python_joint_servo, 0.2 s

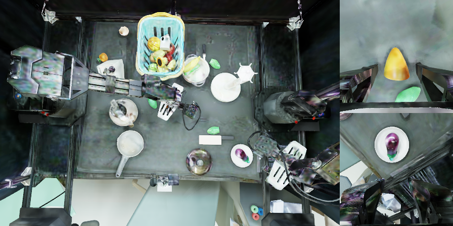R joints 53 -21 43 8 66 90, -211 -358 145, -10 -4 -99, 78 -62 -5, 38. L joints 1 33 -2 0 58 25, 11 8 21, -1 1 -100, -91 42 1, 56. Camera -101 7 717, 10 -1 -99, 3 -100 1
right.servo_j([0.930, -0.372, 0.745, 0.144, 1.147, 1.564])
right.gripper.move(0.038)
left.servo_j([0.015, 0.568, -0.028, -0.003, 1.016, 0.437])
left.gripper.move(0.056)

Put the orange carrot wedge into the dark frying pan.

left.servo_j([0.015, 0.565, -0.022, -0.003, 1.015, 0.444])
left.gripper.move(0.015)
